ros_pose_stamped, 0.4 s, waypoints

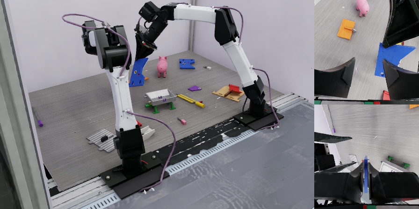R 424 10 194, 33 54 -78, -7 -81 -59, 8. L 442 72 186, 23 -88 -42, -88 -37 30, 66. Camera -726 720 745, 71 -50 -50, -58 -82 0
right_pose: {position: {x: 0.4239, y: 0.0095, z: 0.1940}, orientation: {x: -0.939, y: 0.082, z: -0.148, w: 0.299}}
right_gripper: {position: 0.0079}
left_pose: {position: {x: 0.4416, y: 0.0720, z: 0.1858}, orientation: {x: 0.744, y: -0.395, z: 0.365, w: 0.397}}
left_gripper: {position: 0.0655}

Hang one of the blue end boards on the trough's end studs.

right_pose: {position: {x: 0.3917, y: 0.0100, z: 0.1727}, orientation: {x: -0.963, y: 0.122, z: -0.199, w: 0.136}}
right_gripper: {position: 0.0000}
left_pose: {position: {x: 0.4408, y: 0.0720, z: 0.1881}, orientation: {x: 0.744, y: -0.393, z: 0.367, w: 0.397}}
left_gripper: {position: 0.0652}
